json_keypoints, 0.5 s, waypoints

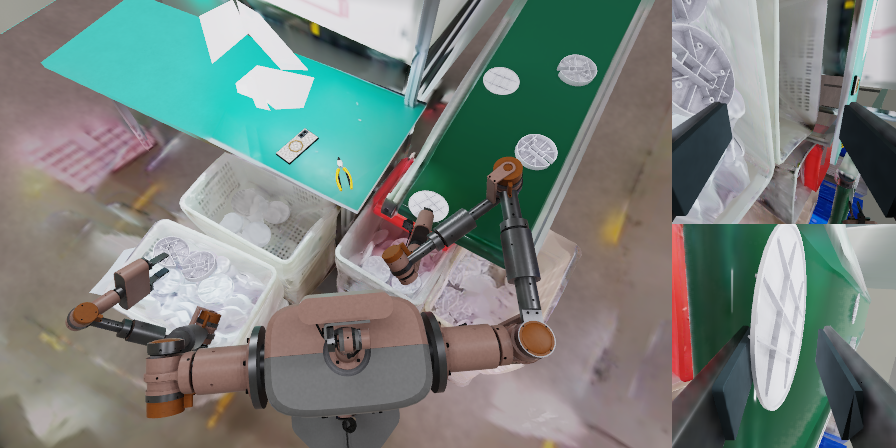R 435 -293 532, 81 -39 -43, 39 -18 90, 32. L 381 554 445, 71 -49 -50, 41 -28 87, 60. Camera -122 21 1606, 46 -3 -89, -8 -100 -1
{"right": {"points": [337.8, -246.0, 583.9, 425.2, -288.3, 508.7, 445.5, -297.9, 555.8]}, "left": {"points": [295.9, 613.1, 505.2, 397.8, 542.6, 480.1, 364.9, 565.1, 410.8]}}

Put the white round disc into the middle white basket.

{"right": {"points": [343.4, -248.5, 598.2, 437.4, -293.6, 537.9, 445.1, -297.3, 556.0]}, "left": {"points": [296.0, 613.1, 505.4, 398.0, 542.6, 480.5, 365.0, 565.1, 410.8]}}
